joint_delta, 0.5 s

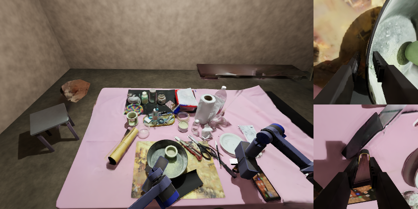R joints -58 45 62 -101 49 98 -49, 441 -433 29, -1 -1 -100, 97 -23 -1, 17. L joints 61 118 -39 -73 20 92 -111, 413 1 39, 37 0 -93, 79 -53 31, 19. Base. Camera 130 -1 766, 75 0 -66, 0 -100 0

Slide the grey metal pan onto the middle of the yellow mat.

R549545520475495610654495 L488484528455476539504511 B500500499
